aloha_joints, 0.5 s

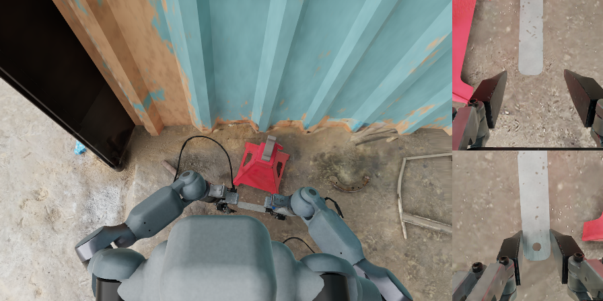R joints -73 49 1 100 -28 -30 -56, 250 -192 75, 4 25 -97, 99 -17 0, 27. L joints 50 -62 24 -90 19 23 54, 270 -43 97, -7 -53 -84, -99 14 0, 55. Camera 46 -10 1537, 30 1 -95, 1 -100 0
[0.879, -1.079, 0.420, -1.569, 0.324, 0.398, 0.939, 0.54, -1.272, 0.860, 0.016, 1.745, -0.486, -0.520, -0.979, 0.26]

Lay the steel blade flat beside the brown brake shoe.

[0.872, -1.005, 0.384, -1.706, 0.297, 0.462, 1.005, 0.55, -1.323, 0.780, 0.158, 1.657, -0.418, -0.368, -0.991, 0.00]
